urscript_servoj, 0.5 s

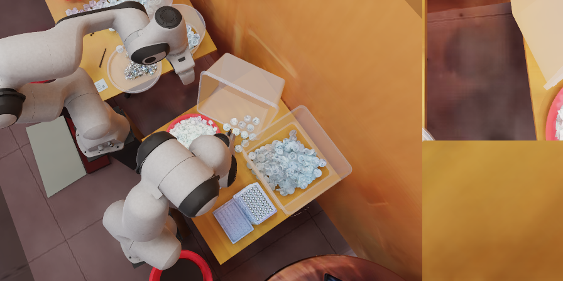R joints 28 22 -13 -154 -45 178 148, 359 -102 16, 9 -9 -99, -68 -73 1, 31. L joints 1 -38 -1 -158 1 120 45, 333 232 310, 0 3 -100, -1 -100 -3, 78. Camera 201 -285 1377, 10 20 -97, 89 -45 0
servoj([0.4816, 0.3784, -0.2345, -2.6883, -0.7841, 3.1121, 2.5844]) # right
rq_move(153) # right
servoj([0.0176, -0.6616, -0.0185, -2.7531, 0.0178, 2.0938, 0.7887]) # left
rq_move(2) # left

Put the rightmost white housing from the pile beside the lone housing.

servoj([0.4811, 0.3817, -0.2338, -2.6866, -0.7894, 3.1148, 2.5869]) # right
rq_move(193) # right
